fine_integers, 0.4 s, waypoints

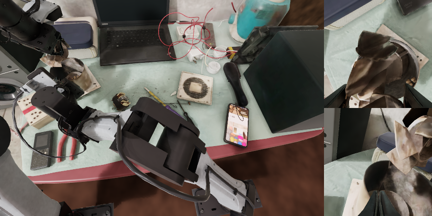R 422 280 116, 89 43 -15, 45 -84 30, 3. L 482 268 199, 38 1 -92, -38 -91 -16, 56. Camera 73 5 533, 45 -12 -89, -14 -99 6
42247,28022,11572,-21500,-8484,-19895,340,48151,26752,19928,-29300,6382,-5777,5553

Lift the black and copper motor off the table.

38712,24486,14572,-21461,-10977,-17851,2094,48043,26788,22598,-28973,6323,-6686,1484
